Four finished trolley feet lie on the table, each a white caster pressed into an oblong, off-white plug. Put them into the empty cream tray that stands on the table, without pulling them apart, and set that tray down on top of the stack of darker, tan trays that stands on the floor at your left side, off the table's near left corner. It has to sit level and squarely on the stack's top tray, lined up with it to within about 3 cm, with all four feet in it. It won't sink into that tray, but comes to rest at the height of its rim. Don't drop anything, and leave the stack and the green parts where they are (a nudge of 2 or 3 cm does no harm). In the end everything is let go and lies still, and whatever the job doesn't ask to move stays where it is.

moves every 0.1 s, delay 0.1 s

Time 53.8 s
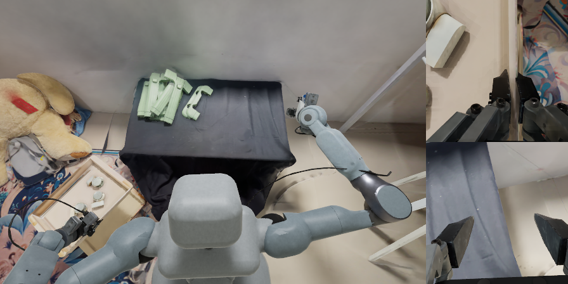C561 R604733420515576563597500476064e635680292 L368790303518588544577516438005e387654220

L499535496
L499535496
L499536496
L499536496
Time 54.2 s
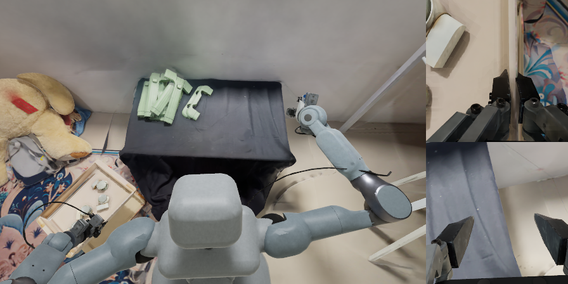C561 R604733420515576563597500476064e635680292 L368806303518588544577516438005e377663226

L499535495
L499535495
L499536495
L499536495
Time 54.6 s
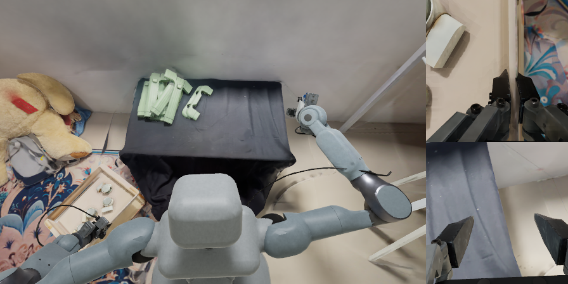C561 R604733420515576563597500476064e635680292 L368818303518588544577516438005e371670232

L498534495
L498521495
L498517495
L498519496
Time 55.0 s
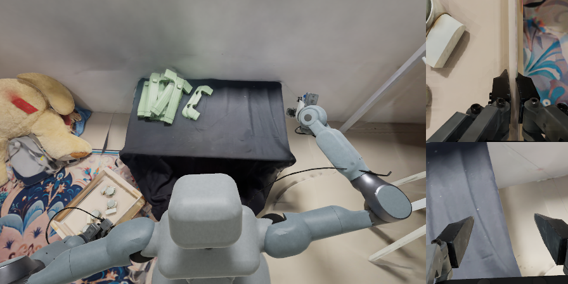C561 R604733420515576563597500476064e635680292 L368829303518588544577515438005e365678240

L499519495
L498515495
L498509495
L499507496
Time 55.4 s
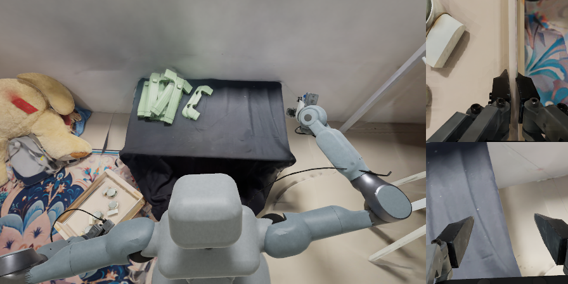C561 R604733420515576563597500476064e635680292 L368836303518588544577515438005e362682245

L498508496
L499509496
L498508496
L498508496
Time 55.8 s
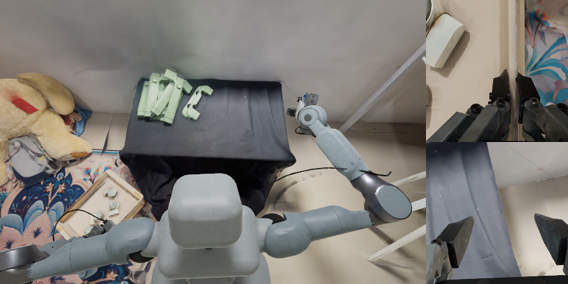C561 R604733420515576563597500476064e635680292 L368839303518588544577515438005e361684248

L498507496
L499504495
L499502496
L498501496
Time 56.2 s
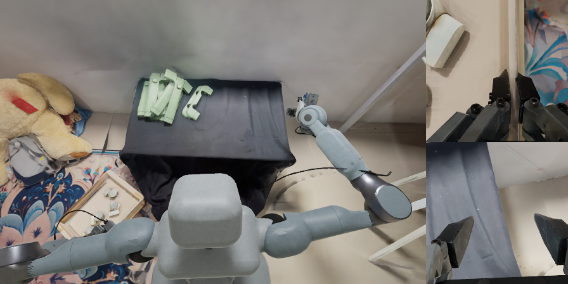C561 R604733420515576563597500476064e635680292 L368841303518588544577515438005e361685251

L499501496
L499501496
L499501496
L499500497
hold
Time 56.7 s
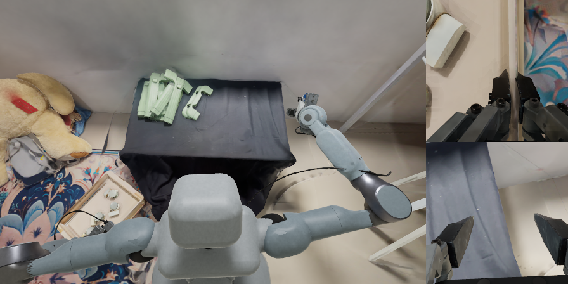C561 R604733420515576563597500476064e635680292 L368841302518588544577515438005e361685251

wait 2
L500503498
L500505497
L502506497
L502506497500501500496
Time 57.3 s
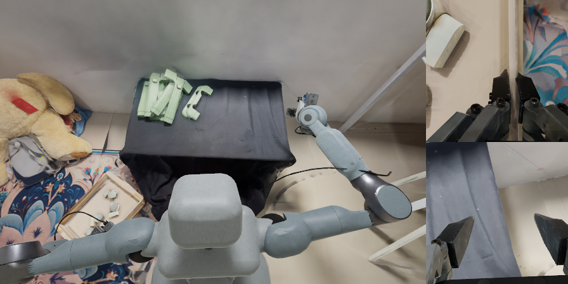C561 R604733420515576563597500476064e635680292 L368842301518588544577515439005e360686252

L502507496
L501507496499502500496
L501505497
L501504499
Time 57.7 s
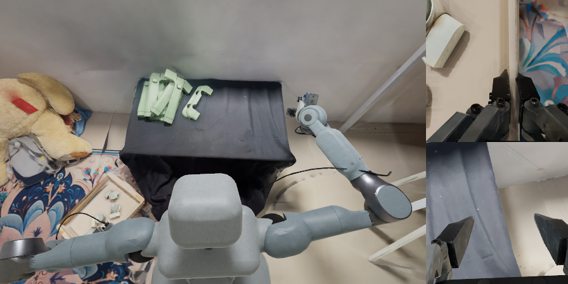C561 R604733420515576563597500476064e635680292 L368844300518588544577515437005e360687255

L501504499
L500504499
L500504500
L501504499
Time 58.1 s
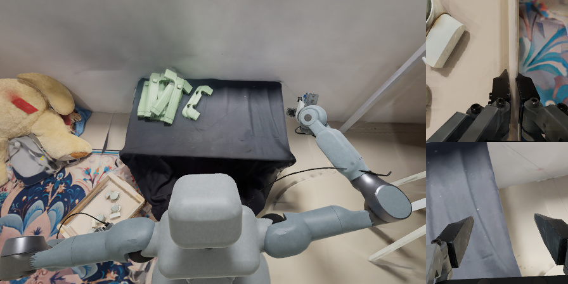C561 R604733420515576563597500476064e635680292 L368845300519588544576515437005e359688256

L500500500
L500500500500500500496
hold
hold
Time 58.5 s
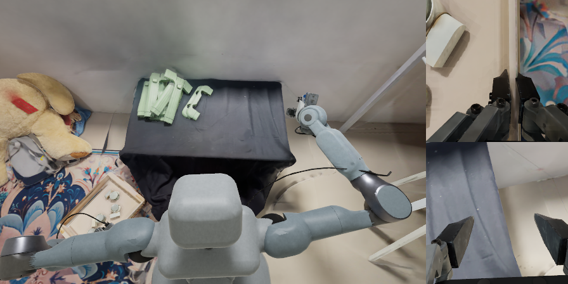C561 R604733420515576563597500476064e635680292 L368845301518588544577515437005e359688256

hold
L501501499500500500526
L501501499500500500526
L501501498499500500520
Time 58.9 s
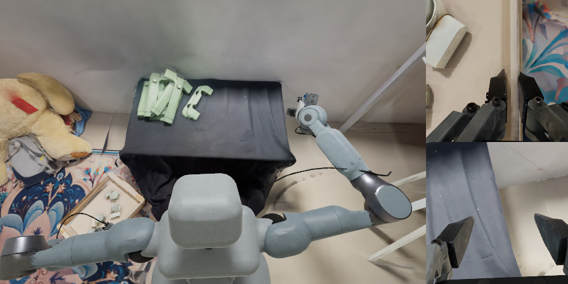C561 R604733420515576563597500476064e635680292 L368845301518587545577516438017e359689257

L501501497499500500506
hold
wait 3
L498490495
L495479489
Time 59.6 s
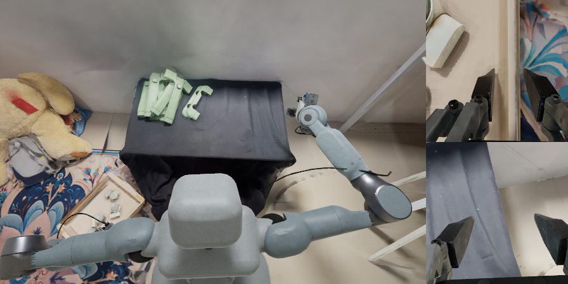C561 R604733420515576563597500476064e635680292 L368845300518588544577515438030e360687255

L492466485
L492458484
L490456483
L491456484
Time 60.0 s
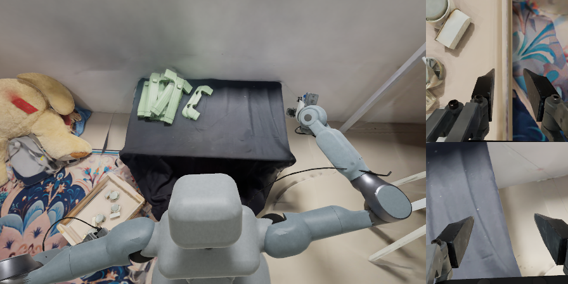C561 R604733420515576563597500476064e635680292 L365831292518588543577515438030e365677240

L493466488
L495476492
L498488498
L499496501
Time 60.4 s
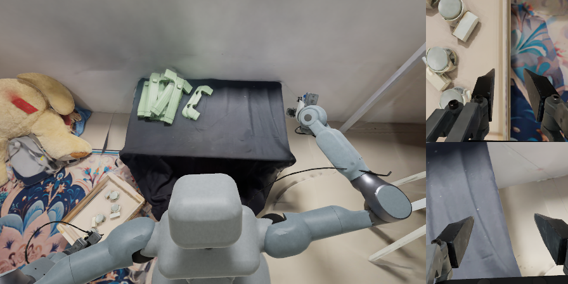C561 R604733420515576563597500476064e635680292 L363819286518588544577515438030e372667231

L501499503
L500499502
hold
hold
